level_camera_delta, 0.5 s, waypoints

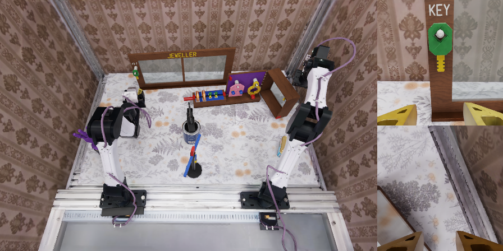R 504 770 669, 18 88 43, 93 -1 -37, 24. L -309 822 697, -4 -5 100, 100 -1 4, 35. Camera 947, -3 86 50, 100 4 0

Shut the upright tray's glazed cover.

R442512447485491508500 L500500500500500500499
